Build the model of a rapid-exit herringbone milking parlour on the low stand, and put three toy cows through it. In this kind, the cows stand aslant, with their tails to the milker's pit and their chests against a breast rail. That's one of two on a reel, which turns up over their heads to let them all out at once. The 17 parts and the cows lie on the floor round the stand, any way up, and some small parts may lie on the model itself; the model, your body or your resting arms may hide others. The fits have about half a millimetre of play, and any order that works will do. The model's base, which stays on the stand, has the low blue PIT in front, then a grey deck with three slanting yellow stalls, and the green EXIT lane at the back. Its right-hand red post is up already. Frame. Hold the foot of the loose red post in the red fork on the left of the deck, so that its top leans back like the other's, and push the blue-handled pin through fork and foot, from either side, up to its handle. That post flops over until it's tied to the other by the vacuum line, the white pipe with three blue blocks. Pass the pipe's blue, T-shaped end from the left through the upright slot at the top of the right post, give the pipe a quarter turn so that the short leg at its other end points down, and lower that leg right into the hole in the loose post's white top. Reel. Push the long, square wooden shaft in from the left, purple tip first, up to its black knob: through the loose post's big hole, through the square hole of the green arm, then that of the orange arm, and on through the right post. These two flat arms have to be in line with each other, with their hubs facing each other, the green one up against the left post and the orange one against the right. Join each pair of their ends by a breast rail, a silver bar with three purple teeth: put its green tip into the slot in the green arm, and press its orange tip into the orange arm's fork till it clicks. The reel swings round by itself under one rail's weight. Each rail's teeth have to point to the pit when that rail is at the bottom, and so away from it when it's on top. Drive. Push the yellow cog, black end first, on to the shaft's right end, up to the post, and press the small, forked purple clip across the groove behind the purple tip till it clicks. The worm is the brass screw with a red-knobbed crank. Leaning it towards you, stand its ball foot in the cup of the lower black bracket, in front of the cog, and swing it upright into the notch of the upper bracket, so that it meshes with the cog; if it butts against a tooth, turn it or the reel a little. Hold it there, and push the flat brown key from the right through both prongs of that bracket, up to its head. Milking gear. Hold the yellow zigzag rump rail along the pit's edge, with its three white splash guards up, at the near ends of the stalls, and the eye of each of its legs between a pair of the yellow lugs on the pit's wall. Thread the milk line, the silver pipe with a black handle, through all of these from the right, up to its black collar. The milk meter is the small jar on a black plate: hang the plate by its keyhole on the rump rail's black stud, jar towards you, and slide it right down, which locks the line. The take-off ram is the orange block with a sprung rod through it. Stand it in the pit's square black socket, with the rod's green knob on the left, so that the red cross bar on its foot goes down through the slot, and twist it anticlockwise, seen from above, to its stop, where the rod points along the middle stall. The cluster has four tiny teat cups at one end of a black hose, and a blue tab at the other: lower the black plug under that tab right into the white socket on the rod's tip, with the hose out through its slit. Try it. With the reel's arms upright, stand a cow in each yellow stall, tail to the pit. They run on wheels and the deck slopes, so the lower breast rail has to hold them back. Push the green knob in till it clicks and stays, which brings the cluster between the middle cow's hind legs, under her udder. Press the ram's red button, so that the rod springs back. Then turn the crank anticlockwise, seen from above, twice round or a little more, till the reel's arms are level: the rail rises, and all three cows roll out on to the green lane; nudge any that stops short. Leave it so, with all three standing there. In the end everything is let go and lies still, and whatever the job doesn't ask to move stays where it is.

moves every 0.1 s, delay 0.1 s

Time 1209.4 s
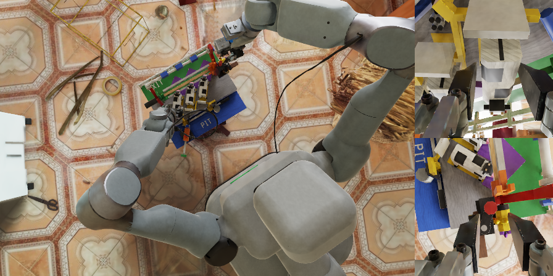C587 R511751338470594486459500591027e599633307 L465790303511590542401506512038e442645224

R496508498
R498504499
R498505498
R497506498
